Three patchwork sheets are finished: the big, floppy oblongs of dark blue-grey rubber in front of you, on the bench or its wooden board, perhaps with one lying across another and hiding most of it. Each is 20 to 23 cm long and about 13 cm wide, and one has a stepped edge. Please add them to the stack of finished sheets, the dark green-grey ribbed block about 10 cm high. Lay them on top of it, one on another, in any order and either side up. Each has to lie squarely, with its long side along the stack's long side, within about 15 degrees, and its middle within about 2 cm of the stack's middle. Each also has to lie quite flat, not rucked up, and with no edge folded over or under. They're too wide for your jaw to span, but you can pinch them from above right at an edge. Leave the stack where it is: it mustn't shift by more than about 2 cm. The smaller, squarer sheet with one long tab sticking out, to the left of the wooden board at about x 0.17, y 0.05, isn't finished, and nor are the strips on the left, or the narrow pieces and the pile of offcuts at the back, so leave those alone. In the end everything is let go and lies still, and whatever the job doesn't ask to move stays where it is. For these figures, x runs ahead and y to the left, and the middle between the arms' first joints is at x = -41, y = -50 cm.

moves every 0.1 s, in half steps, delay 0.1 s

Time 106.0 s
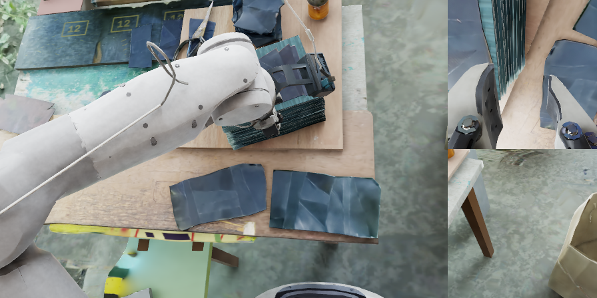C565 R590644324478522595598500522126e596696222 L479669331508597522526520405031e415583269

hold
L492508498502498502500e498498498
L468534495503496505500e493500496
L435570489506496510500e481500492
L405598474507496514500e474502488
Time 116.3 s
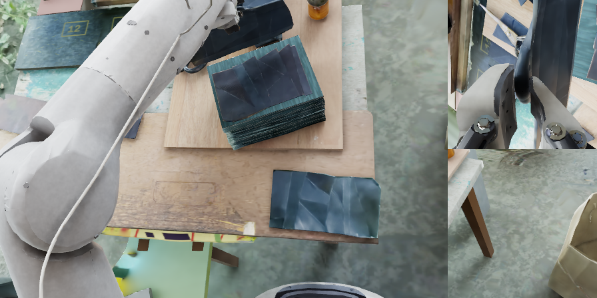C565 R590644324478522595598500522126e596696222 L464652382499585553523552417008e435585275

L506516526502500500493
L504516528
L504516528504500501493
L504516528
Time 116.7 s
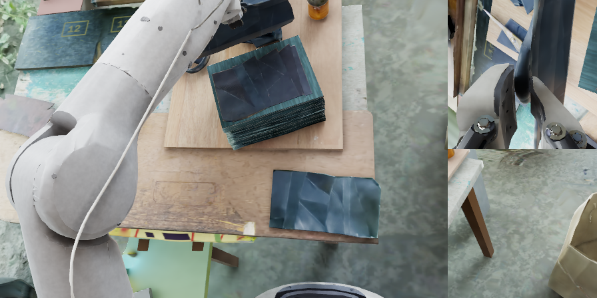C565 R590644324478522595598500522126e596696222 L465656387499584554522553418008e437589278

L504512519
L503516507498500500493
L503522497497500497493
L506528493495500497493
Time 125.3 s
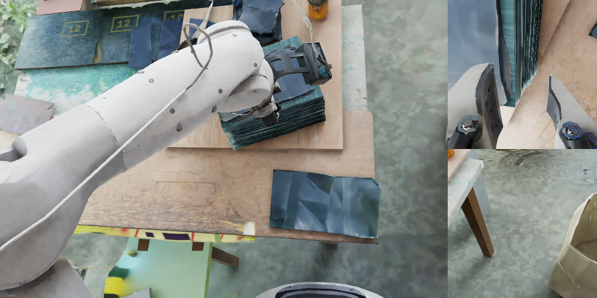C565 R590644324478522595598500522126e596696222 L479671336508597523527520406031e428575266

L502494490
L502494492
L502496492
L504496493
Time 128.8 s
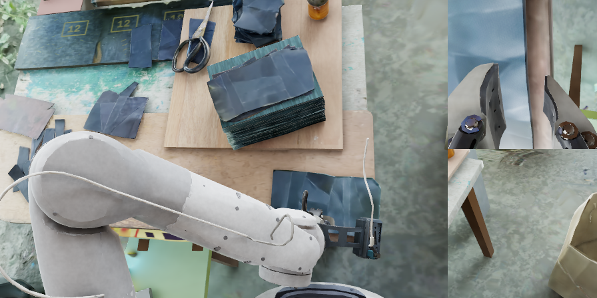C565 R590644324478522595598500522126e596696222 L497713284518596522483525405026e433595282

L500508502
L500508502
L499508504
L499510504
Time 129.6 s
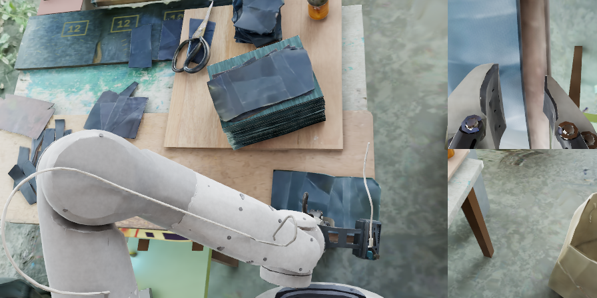C565 R590644324478522595598500522126e596696222 L497716284518596522483525405026e434597282

L500500500
hold
hold
L500500502500500500474
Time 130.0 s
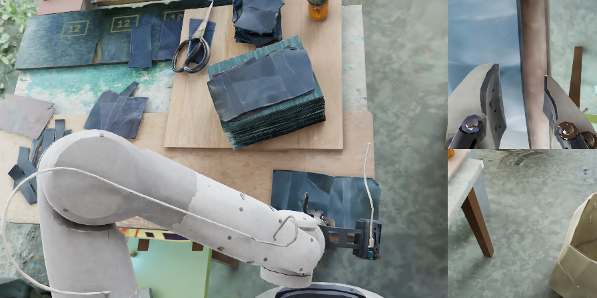C565 R590644324478522595598500522126e596696222 L497716284518596522483525405020e434597282

L500500502500500500474
L500500500500500500487
L500500500500500500491
L500500500500500500491
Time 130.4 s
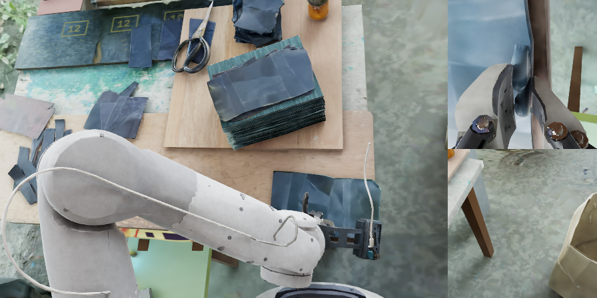C565 R590644324478522595598500522126e596696222 L497716284518596522483525405010e434596282

L500500500500500500491
L500476500
L500450500
L502460502
L502484500
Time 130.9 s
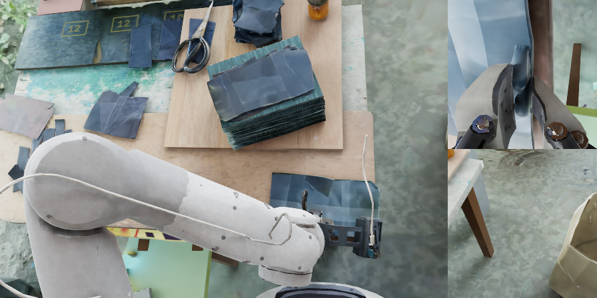C565 R590644324478522595598500522126e596696222 L497710284518596522484525405010e432594281

L500498498
hold
hold
hold
L497458514502496500491
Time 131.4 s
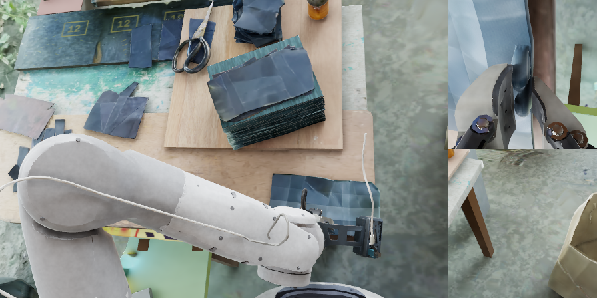C565 R590644324478522595598500522126e596696222 L497709284517596522484525404010e429590278

L492418527506492499491
L494394544511488498491
L491392547508488500491
L491392559509488498491
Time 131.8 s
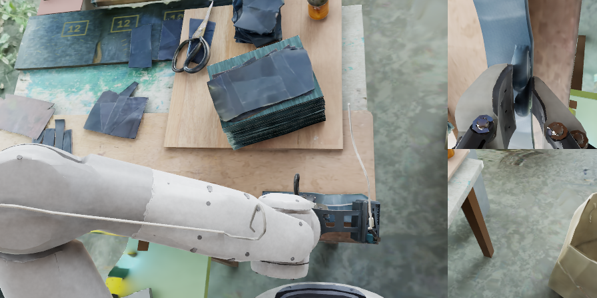C565 R590644324478522595598500522126e596696222 L494692290514596526490527404010e423584272

L489394567511486496491
L485398575511486498491
L484402578511486498491
L482408586511484498491
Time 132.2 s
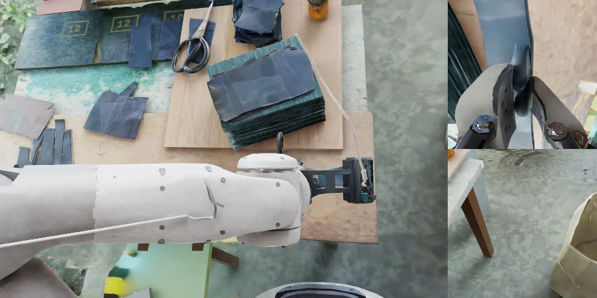C565 R590644324478522595598500522126e596696222 L490672304512594533499533406010e415578265

L479414590509486498491
L476420595509486498491
L473426599509484498491
L480452571507488497491
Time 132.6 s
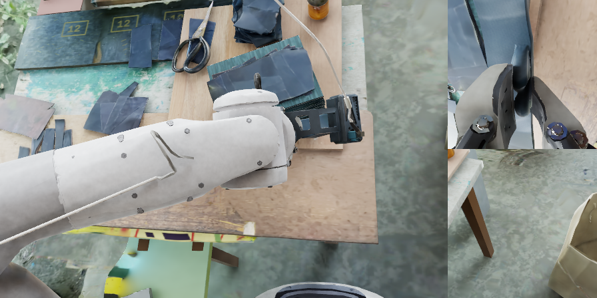C565 R590644324478522595598500522126e596696222 L486656321509592538507538408010e413576262

L488476544504492499491
L491490529
L491492531502496500491
L491492531
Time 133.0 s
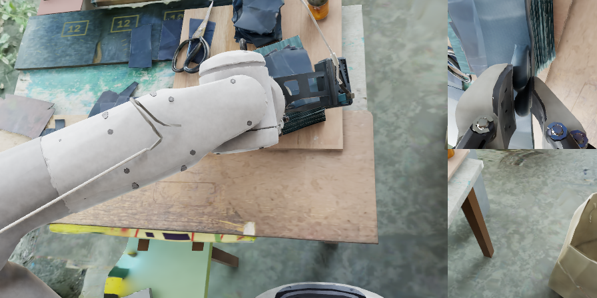C565 R590644324478522595598500522126e596696222 L483652329508591541511540409010e413577262

L491490531502496500491
L491490531502494500491
L491492529
L491494531502496500491
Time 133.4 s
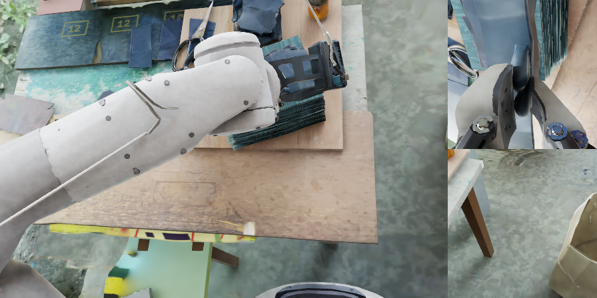C565 R590644324478522595598500522126e596696222 L482651334507591541513540409010e414577263

L490496533504496499491
L491498531502496498491
L491498531502496500491
L490498533502494500491
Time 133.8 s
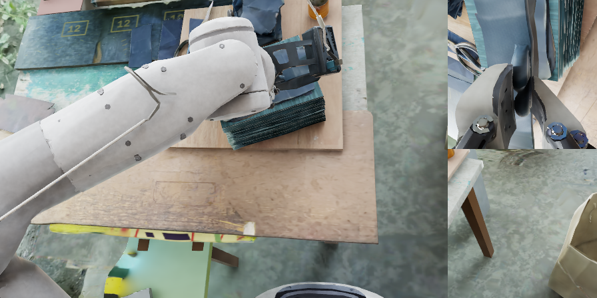C565 R590644324478522595598500522126e596696222 L480650340506590543515542411010e415578265

L491498531
L491498531502496500491
L491496531
L491498531502496500491
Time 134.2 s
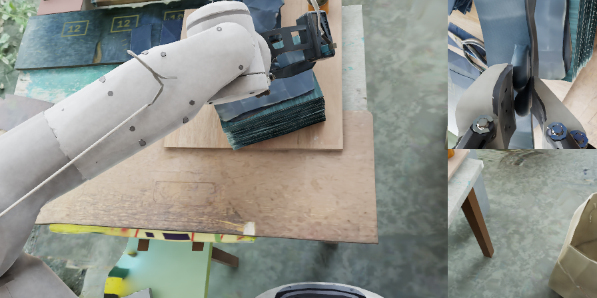C565 R590644324478522595598500522126e596696222 L478649346504590544517543411010e416579266

L490498533
L491500531502496498491
L490498533
L490498533502496500491
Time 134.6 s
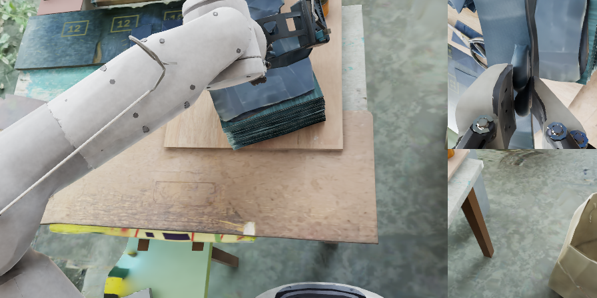C565 R590644324478522595598500522126e596696222 L476649352504589545519544412010e418580268

L490498533502494500491
L491500531
L491500531502496500491
L491500531
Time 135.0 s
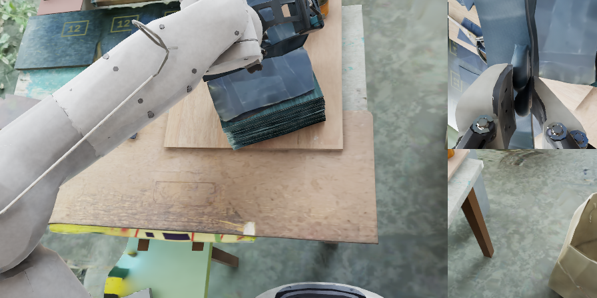C565 R590644324478522595598500522126e596696222 L475649357502589546521545413010e420582270

L491500531504498501491
L490500533
L491500531504498499491
L490500533
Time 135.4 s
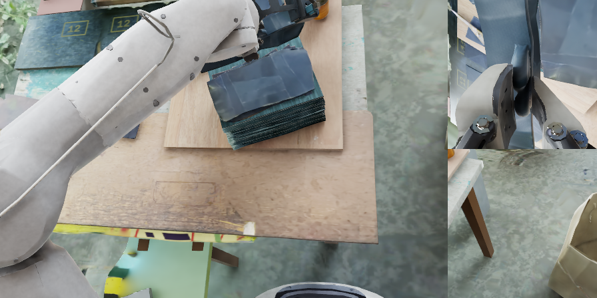C565 R590644324478522595598500522126e596696222 L473648363502588548521547414010e421583272

L491500531502496500491
L491500531
L491500531504498501491
L489502532
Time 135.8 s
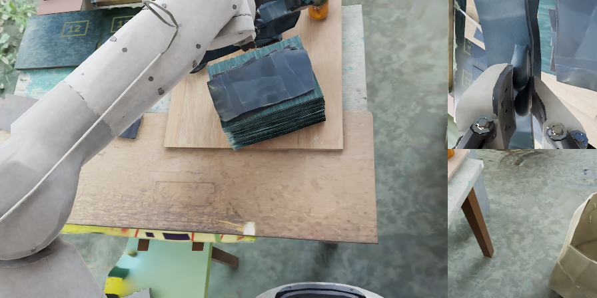C565 R590644324478522595598500522126e596696222 L471648369501587550523548415010e423585274

L491502531
L490502533504500501491
L490502533
L489504528504498501491
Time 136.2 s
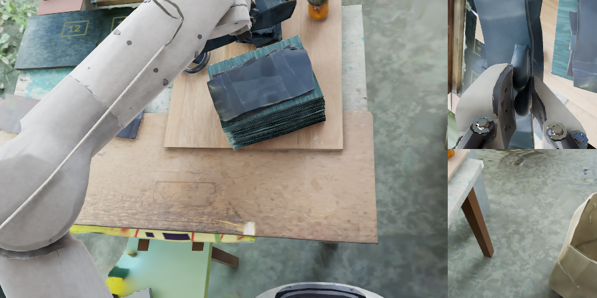C565 R590644324478522595598500522126e596696222 L470649374501586551522550416010e425587276

L489502530
L491502531
L490502533504500501491
L491508529
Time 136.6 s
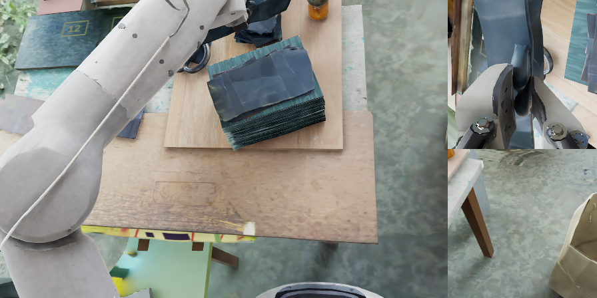C565 R590644324478522595598500522126e596696222 L468649380500585553522552417010e427590278

L492514525
L492518525
L492518527502498500491
L492518527
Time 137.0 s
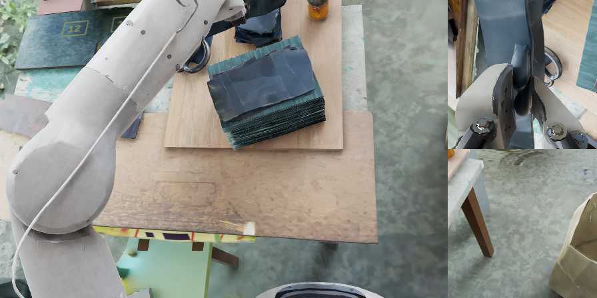C565 R590644324478522595598500522126e596696222 L467653385500584554522552418009e430593280

L492518525504500501491
L491516521
L496522509498498500491
L500526500
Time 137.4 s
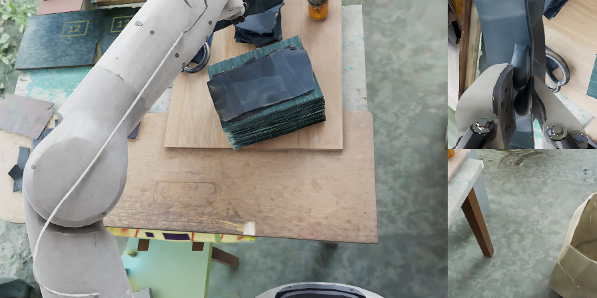C565 R590644324478522595598500522126e596696222 L466656388500584554522553418009e431596282

L501528494494500499491
L500530492494500499491
L499526494496500499491
L503518486494500499491
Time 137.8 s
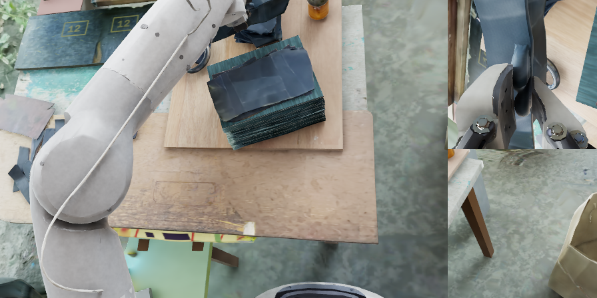C565 R590644324478522595598500522126e596696222 L466661386500586551522550416009e431598283

L505512479490498498491
L504508472490500498491
L506504473493500496491
L506502473493500496491
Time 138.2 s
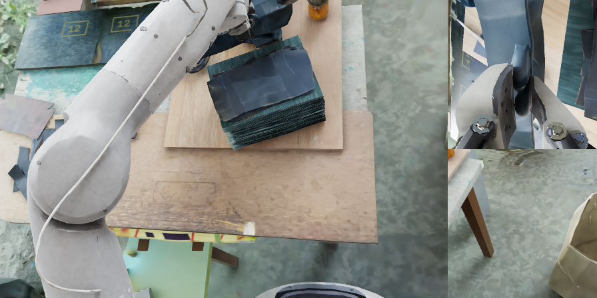C565 R590644324478522595598500522126e596696222 L468664380502590544523543413009e430597282

L508502475492500498491
L504502481492500498491
L505502479493500496491
L505500477495500497492
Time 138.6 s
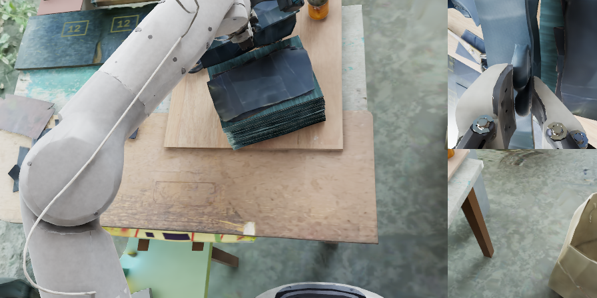C565 R590644324478522595598500522126e596696222 L469665376504592539524537410009e428596282

L506500473494500499491
L508502473492500498492
L508502475492500498492
L506502473492500498491
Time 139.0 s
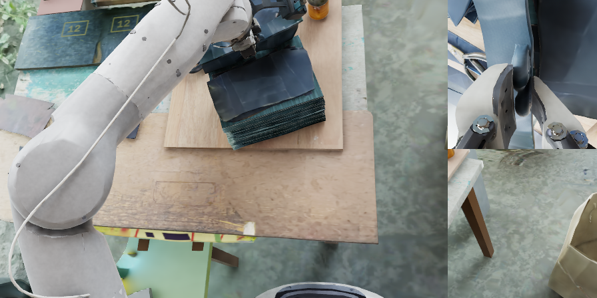C565 R590644324478522595598500522126e596696222 L471666369505594533524531408009e426595281

L507502471492500498492
L504502481
L504504482497498497492
L505508479495498497492
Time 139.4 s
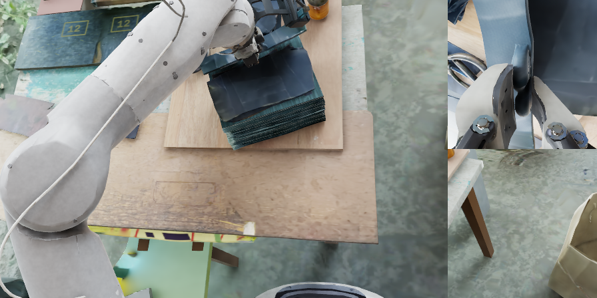C565 R590644324478522595598500522126e596696222 L472668365506595529525527407009e425594280

L505510477494500499492
L507512477494500499492
L508512475494500499492
L506512475494500499492
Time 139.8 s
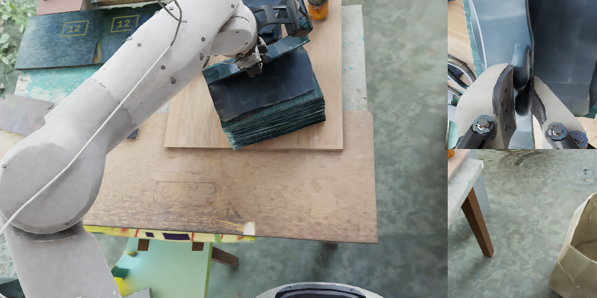C565 R590644324478522595598500522126e596696222 L473670360507597525525523406009e424594279

L506510475494500499492
L504506482
L504510484
L504516484
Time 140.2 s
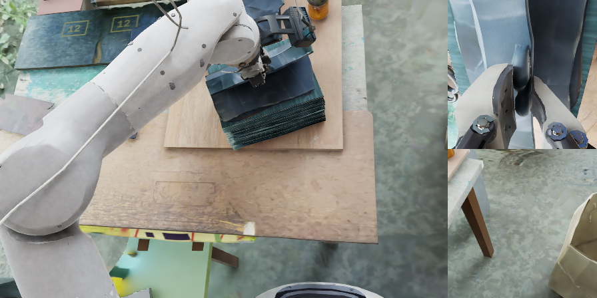C565 R590644324478522595598500522126e596696222 L474672356508597523525520405009e422593279

L504518482
L504518482
L504516484
L503514486
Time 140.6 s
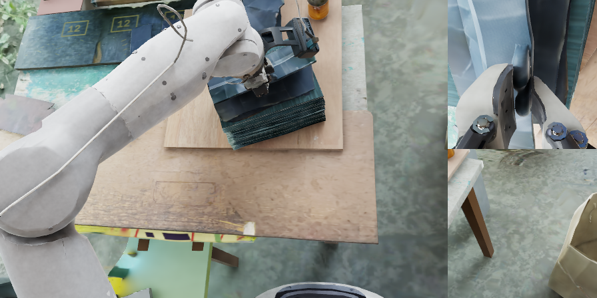C565 R590644324478522595598500522126e596696222 L475676352508597522525520405009e421593279

L502512490
L502512490
L502510490
L500510492
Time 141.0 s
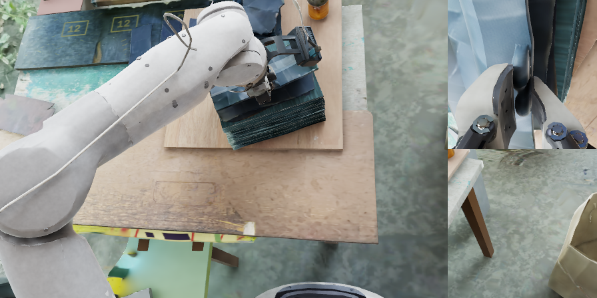C565 R590644324478522595598500522126e596696222 L476679350508597522525520405009e420593278

L499506496
L498506498
L500508498
L501508496
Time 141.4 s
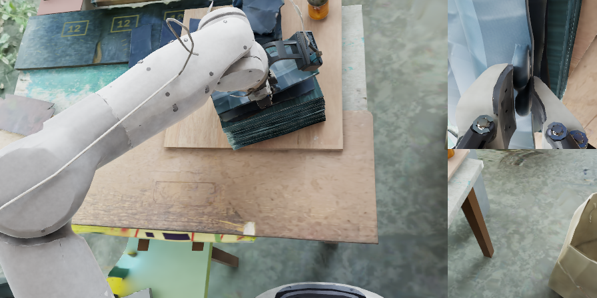C565 R590644324478522595598500522126e596696222 L476680349508597523525520405009e420593278

L501510496
L499510496
L499510496
L499510496
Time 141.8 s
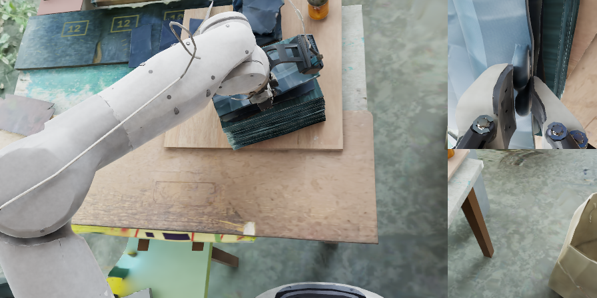C565 R590644324478522595598500522126e596696222 L476681348508597523525520405009e420594278

L501510496
L500510498
L500510498
L499510496
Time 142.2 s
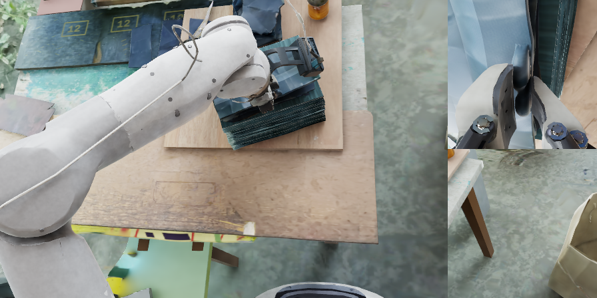C565 R590644324478522595598500522126e596696222 L476682348508597523525520405009e420594278

L499510496
L501510496
L500508498
L500506498
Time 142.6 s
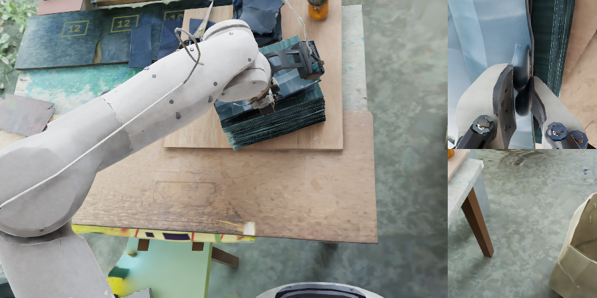C565 R590644324478522595598500522126e596696222 L476683347508597523525520405009e420594279

L498504500
hold
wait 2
L500502500500500500517
L500502500500500500517
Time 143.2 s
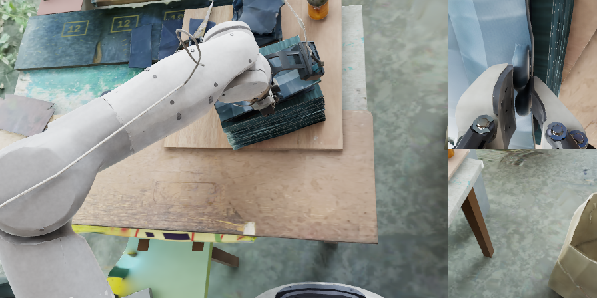C565 R590644324478522595598500522126e596696222 L476684347508597523525520405017e420594279

L500502500500500500513
L500500500
hold
hold
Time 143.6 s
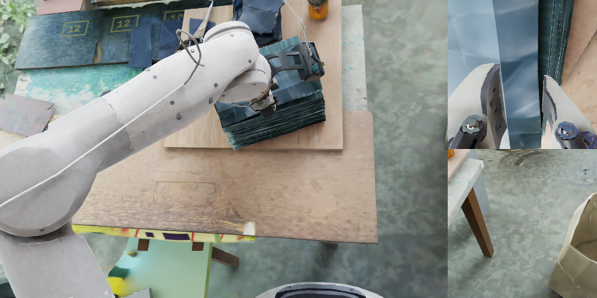C565 R590644324478522595598500522126e596696222 L476684347508597523525520405025e419594279

hold
L500478500500500500507
L500456500500500500507
L506426485
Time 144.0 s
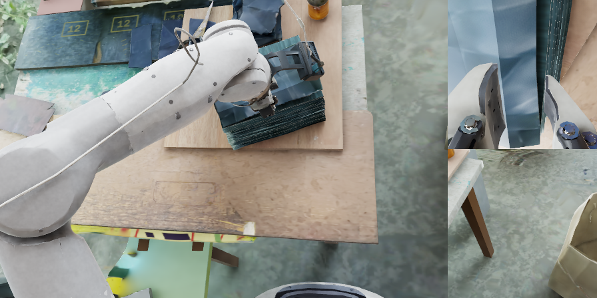C565 R590644324478522595598500522126e596696222 L476681346508597522525519405031e419592277

L510410465
L510442474
L506478493
hold
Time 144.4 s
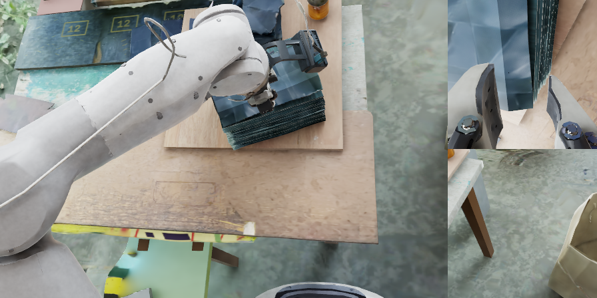C565 R590644324478522595598500522126e596696222 L477670342508597523525520405031e416587273

hold
L484500500502498502500e489498493
L437500498505496505500e464492479
L384502488508494510500e430486457
L351510470509492512500e404490437
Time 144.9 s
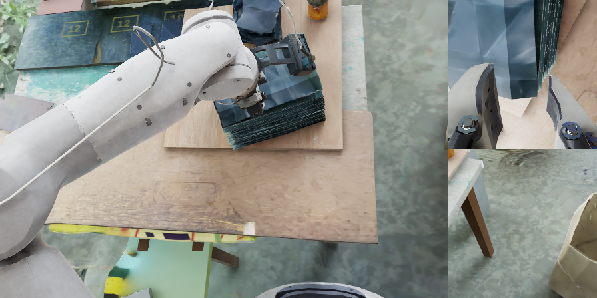C565 R590644324478522595598500522126e596696222 L461670341502596527527526407031e406587267

L350522447508494508500e393500422
L372532423505498503500e391514411
L406540411503502497500e399528411
L449542410502506492500e415536421
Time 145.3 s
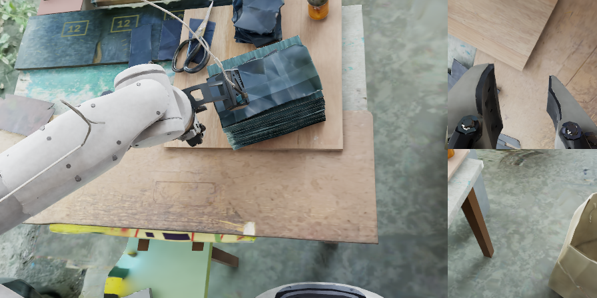C565 R590644324478522595598500522126e596696222 L437676327500595532527531409031e388589253

L481534424500508490500e438536439
L499520451500506492500e464524461
L501508478e487510485
L503500495
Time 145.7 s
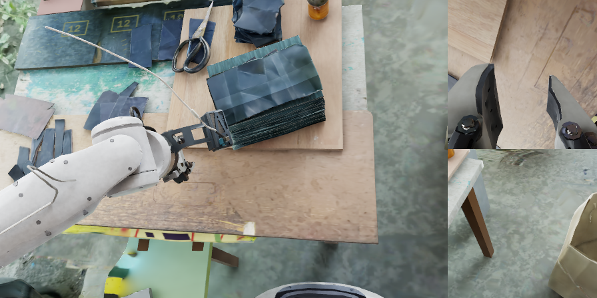C565 R590644324478522595598500522126e596696222 L436680318505595532526530408031e380594245

hold
hold
hold
hold
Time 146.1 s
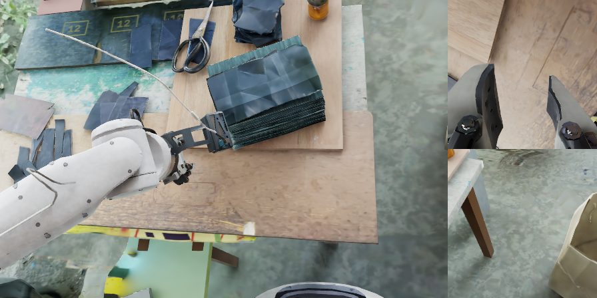C565 R590644324478522595598500522126e596696222 L436680318505595532526530408031e380594244

hold
hold
hold
hold
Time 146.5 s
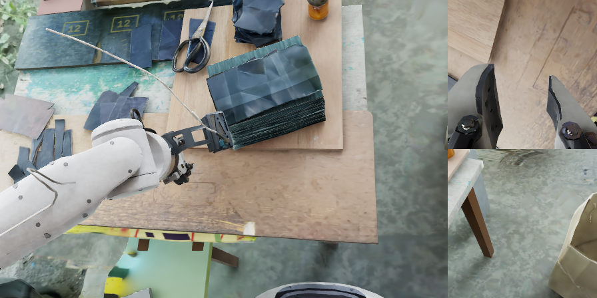C565 R590644324478522595598500522126e596696222 L436680318505595532525530408031e380594244

hold
hold
hold
hold
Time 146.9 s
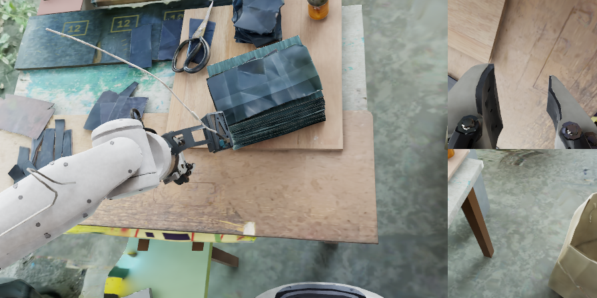C565 R590644324478522595598500522126e596696222 L436680318505595532525530408031e380594244

done
